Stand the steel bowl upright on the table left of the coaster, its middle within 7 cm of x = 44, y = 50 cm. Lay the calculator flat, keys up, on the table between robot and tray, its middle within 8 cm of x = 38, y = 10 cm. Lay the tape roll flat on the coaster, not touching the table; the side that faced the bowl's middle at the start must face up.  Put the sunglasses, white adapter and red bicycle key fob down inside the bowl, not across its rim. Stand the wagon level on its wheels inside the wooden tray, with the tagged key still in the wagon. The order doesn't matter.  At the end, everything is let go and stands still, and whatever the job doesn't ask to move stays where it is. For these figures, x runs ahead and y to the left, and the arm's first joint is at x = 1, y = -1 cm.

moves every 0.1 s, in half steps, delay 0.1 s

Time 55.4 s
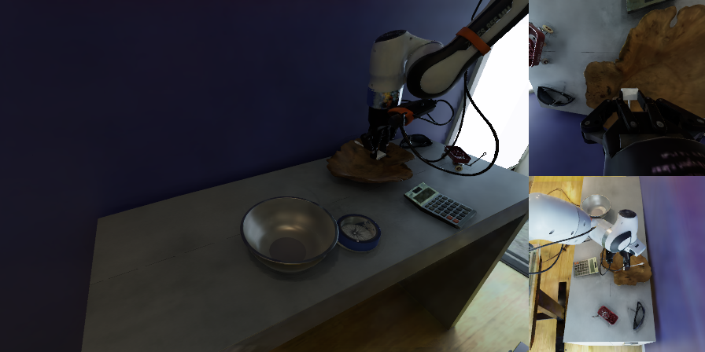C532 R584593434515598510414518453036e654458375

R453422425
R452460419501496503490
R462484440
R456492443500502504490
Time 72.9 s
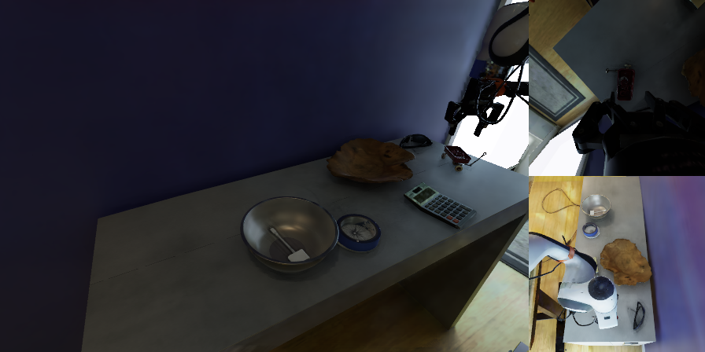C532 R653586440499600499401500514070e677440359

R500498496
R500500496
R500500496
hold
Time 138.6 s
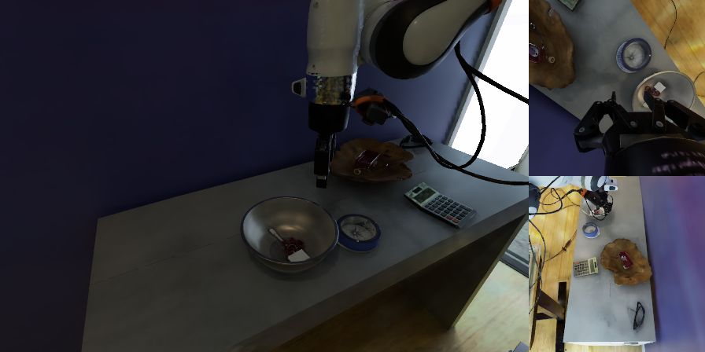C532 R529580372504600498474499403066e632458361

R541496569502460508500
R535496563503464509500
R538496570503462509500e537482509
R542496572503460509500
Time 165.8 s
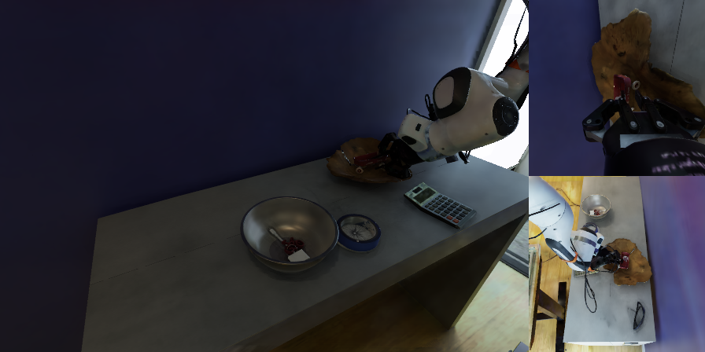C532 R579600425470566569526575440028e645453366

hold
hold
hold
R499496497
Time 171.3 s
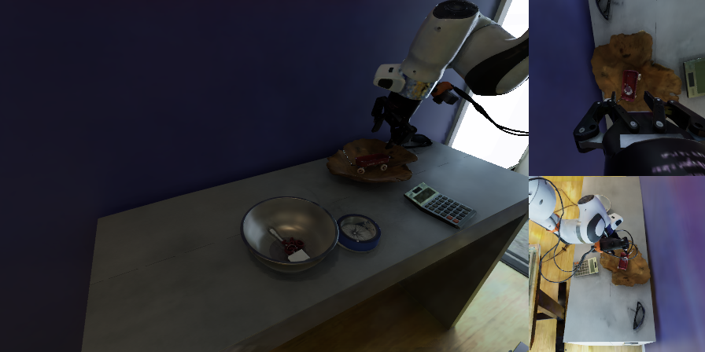C532 R578580425497593536533535412070e652442355

R497510512460502491500
R498510506471500493500
R497512505473502494500
R496512502470502495500
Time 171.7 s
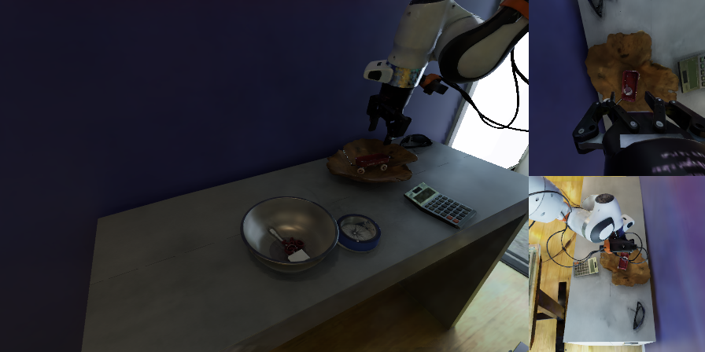C532 R578581428500598521532520407070e654445360

R497510498472502496500
R493508503469502499500
R495510504467502500500
R496508500472502499500
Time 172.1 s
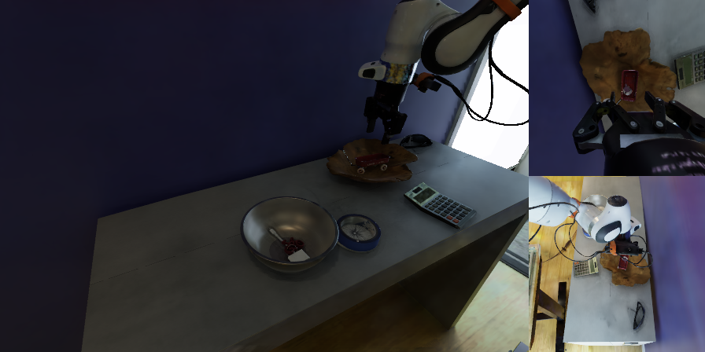C532 R578582429500600508529508405070e655448365

R497506498479500499500
R497504491487498499500
R497500486489498498500
R499498483492498497500
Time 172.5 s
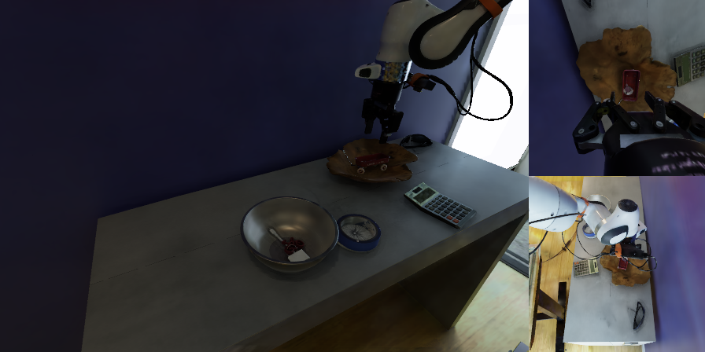C532 R577583431499600502528503404070e656451369

R503496485494498498500
R503496488
R504498493
R505500496
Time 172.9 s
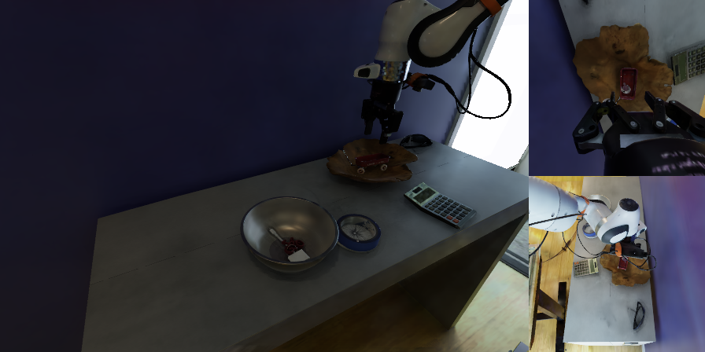C532 R577583429500600500529500404070e656451369

hold
hold
hold
hold
R525500516503500499460
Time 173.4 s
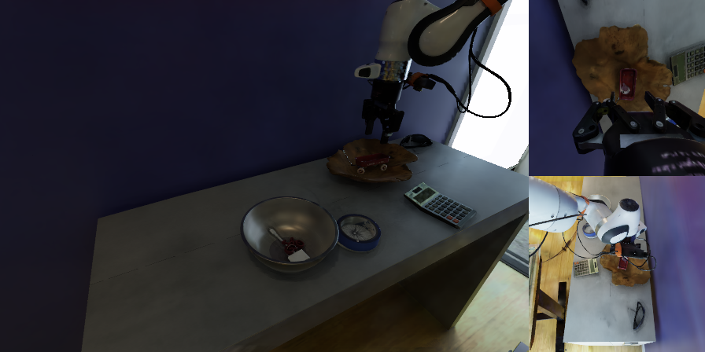C532 R577583429500600500529500404070e657451369

R548498536507502500460
R569496552511504502463
R584496561515504503472
R589494565518502502482
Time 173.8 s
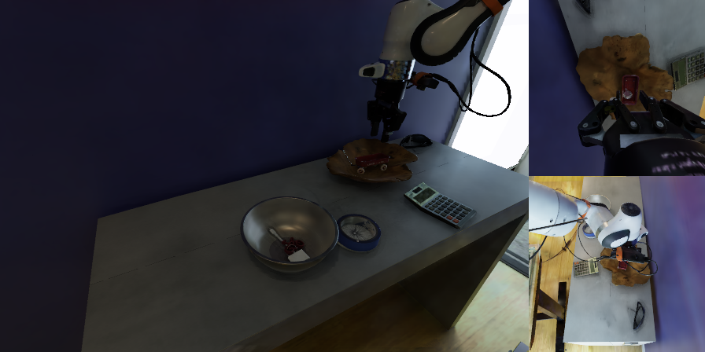C532 R584583434499600500527500404039e660451370

R589490562521502501491
R588488559521502501500
R586486558521502501500
R586486558521500501500
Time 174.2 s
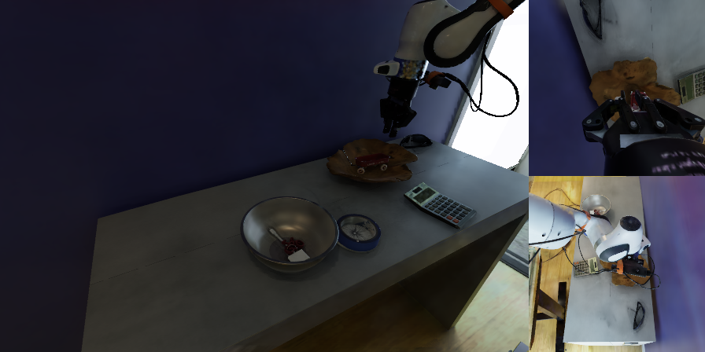C532 R596583444498600506524506403029e665450370

R588486559521500501500
R588486559521502501500
R586486558521502501500e515482481
R586486558521502501500e514484483
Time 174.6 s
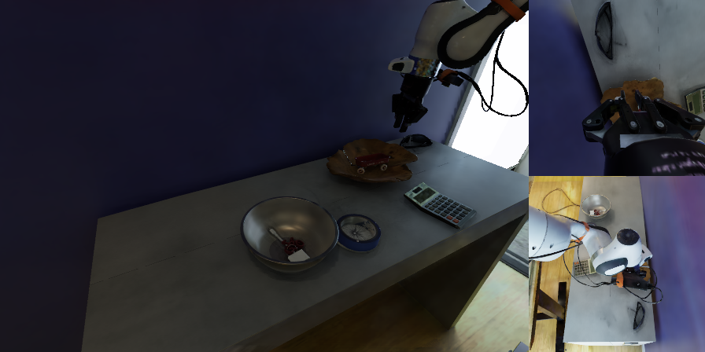C532 R608583453496599512522513403029e669449370

R585486557521500501500
R581484555519500500500
R582486558519502500500
R582490558521502501500
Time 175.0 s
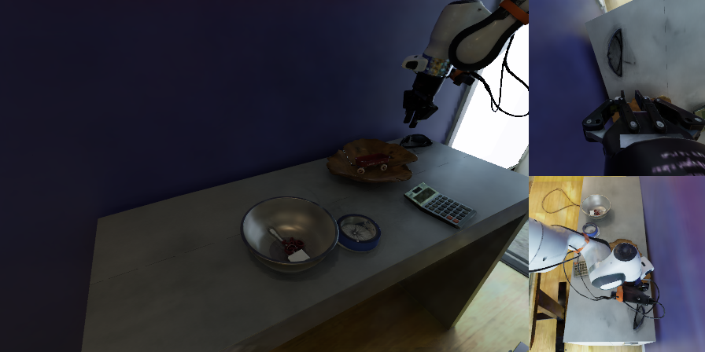C532 R620582462496598519520519404029e672449370

R576494556519500503500
R555496540515500503500
R539508535513498501500
R525516531513498501500
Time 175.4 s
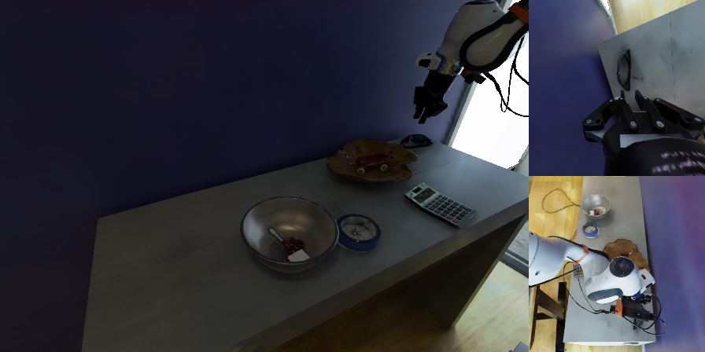C532 R630582469496597524518525405029e675449371

R518522531512498500500
R517524530511500502500
R511520531511500502500
R508516531511500502500
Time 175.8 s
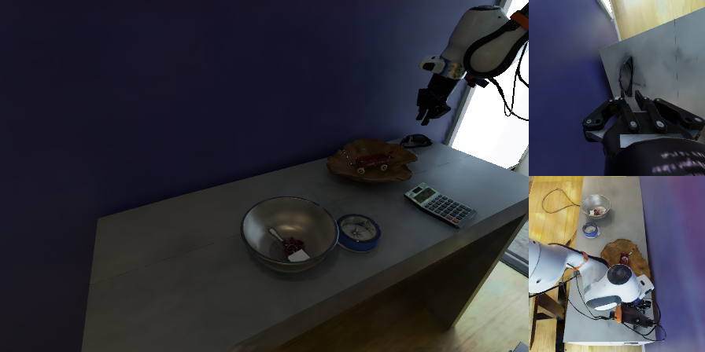C532 R634585471495596526518527405029e676451373

R506512532511500502500
R504510531509500501500
R503510528510500499500
R503510528510500499500
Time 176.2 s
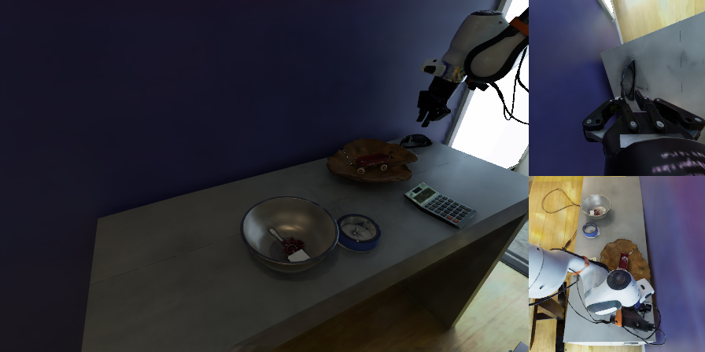C532 R636587474495596528517528406029e677452375

R499506523509500501500
R496504521509502501500
R494500517509500501500
R494498517509500501500
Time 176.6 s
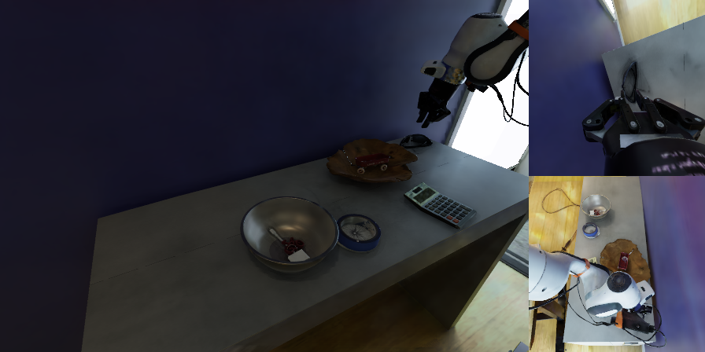C532 R637588475495596528518529406029e677453375

R493498515507502500500
R493498515507502500500
R495500511
R496502507
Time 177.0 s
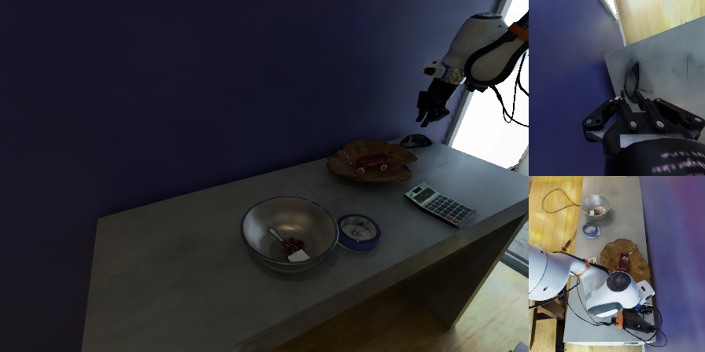C532 R636588476495595531517531407029e676454376

R500502504
hold
hold
hold
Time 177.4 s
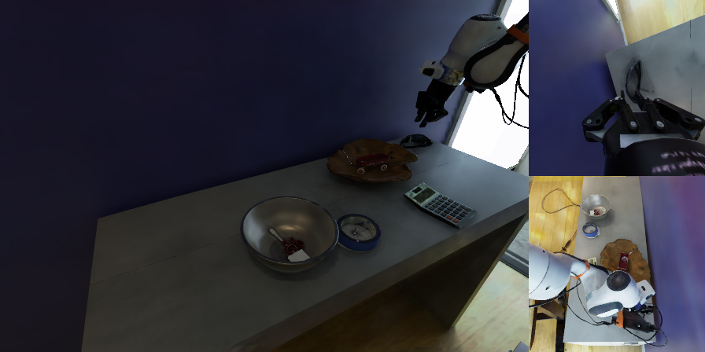C532 R636588477495595532517532407029e676454376

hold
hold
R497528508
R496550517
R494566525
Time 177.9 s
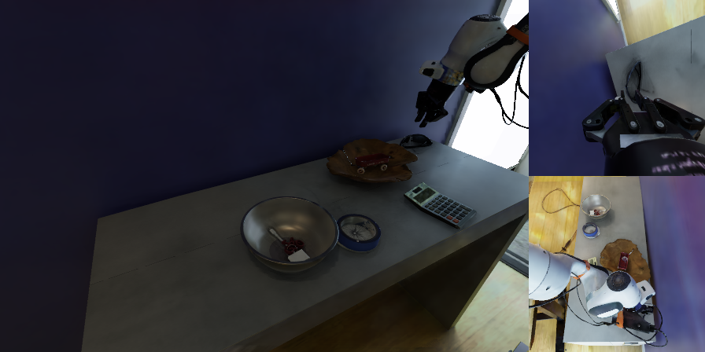C532 R636590477495595532517532407029e675456378

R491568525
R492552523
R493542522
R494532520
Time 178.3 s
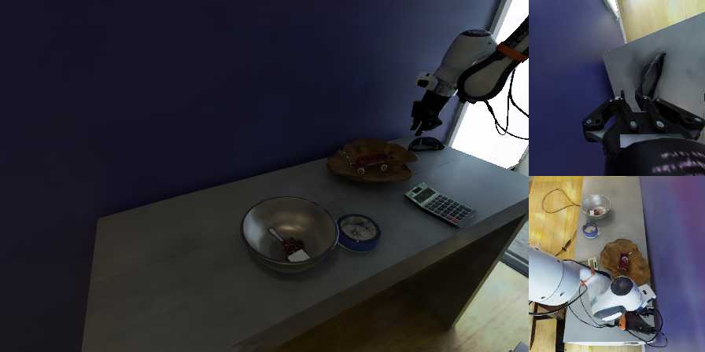C532 R635599479495595531517532407029e674461382

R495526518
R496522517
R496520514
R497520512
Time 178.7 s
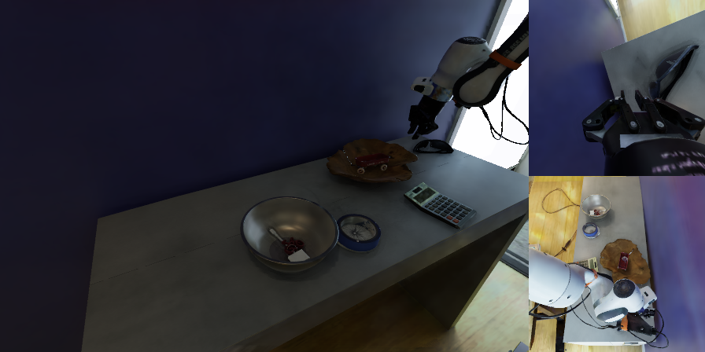C532 R635602481495595531517532407029e673465385

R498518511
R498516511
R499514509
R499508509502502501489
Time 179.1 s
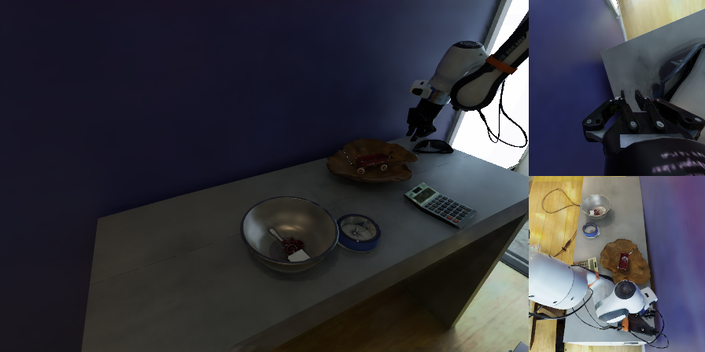C532 R635605482495595531517532407029e672467386

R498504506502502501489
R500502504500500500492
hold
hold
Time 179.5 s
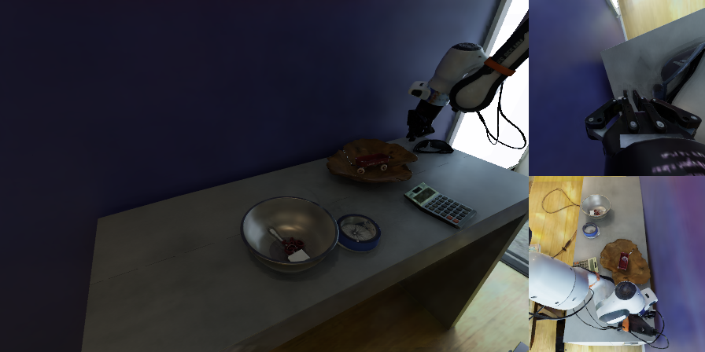C532 R635606483495595532517532407018e672468386

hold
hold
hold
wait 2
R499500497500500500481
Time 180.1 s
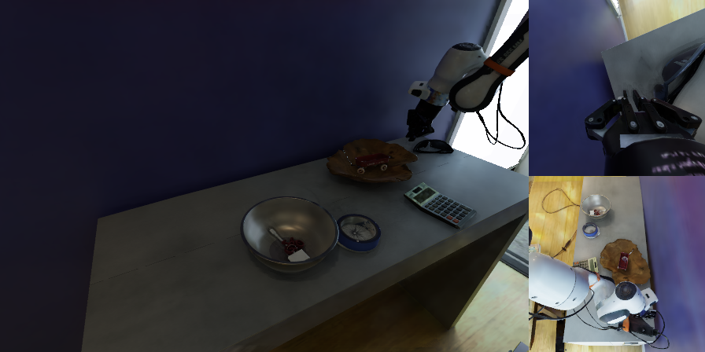C532 R635606483495595532517532407018e672468386

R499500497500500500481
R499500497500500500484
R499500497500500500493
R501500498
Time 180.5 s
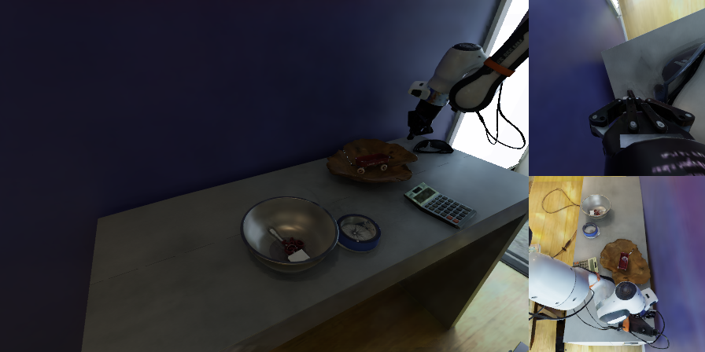C532 R635606483495595532517532407000e672468386

R501498498
R501498498
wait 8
R505454489500500500530
R510408480500502500530
R528400456500512500527
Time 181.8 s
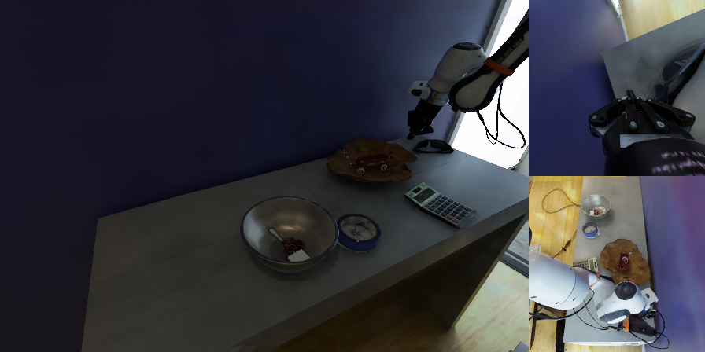C532 R634603484494594533517533407011e673465385

R545410434497522498518
R553436418494528498509
R543462426494524498500
R539480432496524500500
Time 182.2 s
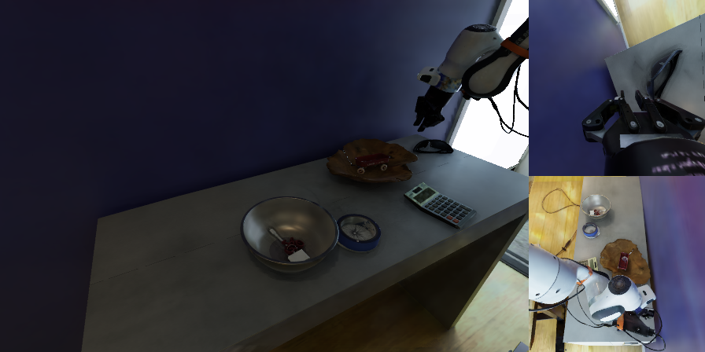C532 R638593479497594534510534406030e673457379

R534490443497522501500
R527494451497522501500
R522492459499518502500
R517490466502516501500
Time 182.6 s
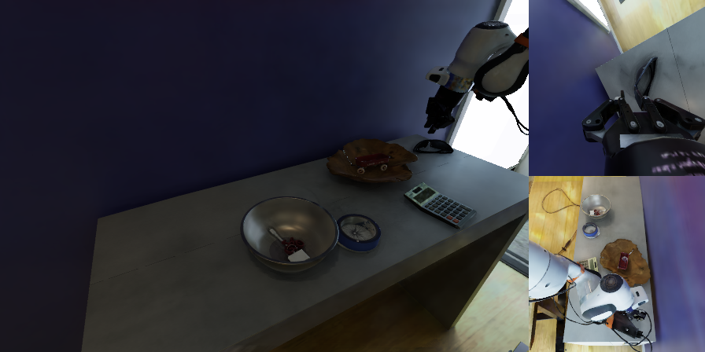C532 R644592471501595531500531405030e672452374

R516490472502514501500
R515490474502512501500
R513490475502510501500
R512490477503510502500
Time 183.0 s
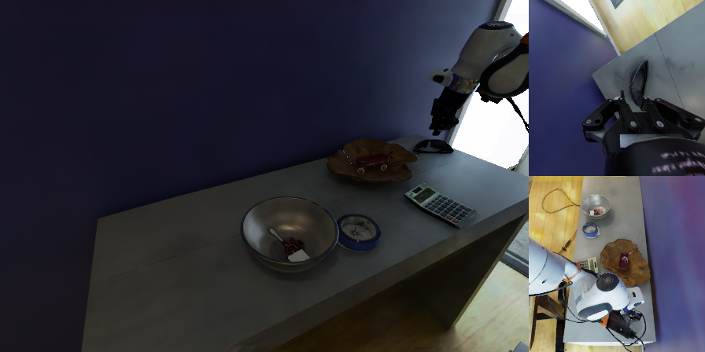C532 R646593468503595531495531405030e671451373

R510490480503508502500
R507490485502506501500
R502490489
R502490494
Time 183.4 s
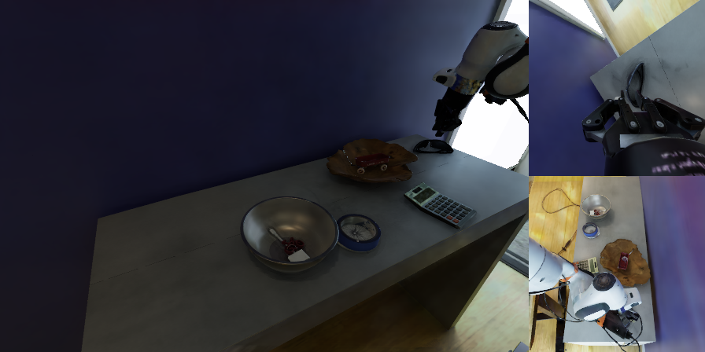C532 R647592466503595531492531405030e671450372

R502490494
R502492494
R500492496
R500494496
